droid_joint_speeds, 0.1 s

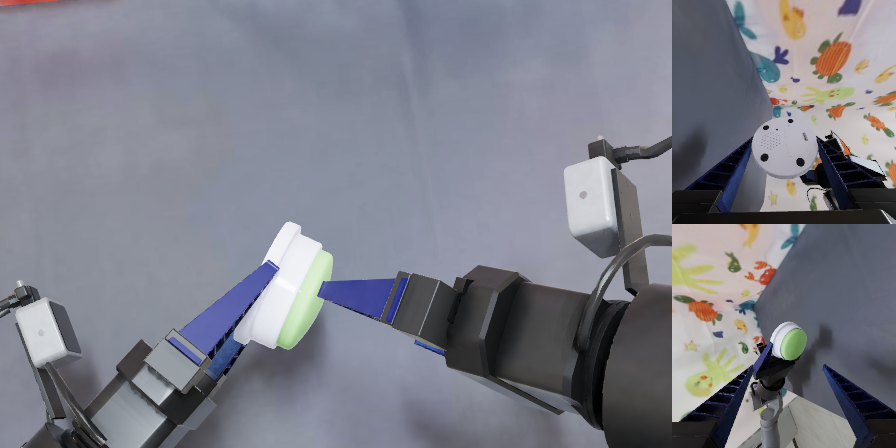R joints -20 -68 30 -136 -56 40 6, 343 -77 209, 48 61 -62, -37 -50 -78, 103. L joints -3 17 -16 -92 107 39 97, 389 -8 144, 58 -81 -9, 5 -7 100, 88. Camera 309 -40 754, 17 -4 -98, -28 -96 -1

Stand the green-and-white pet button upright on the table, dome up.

[0.41, 0.11, 0.01, 0.14, 0.18, -0.69, -0.27, 0.00, -0.12, 0.07, -0.10, 0.33, 0.86, 0.05, 0.02, 0.27]
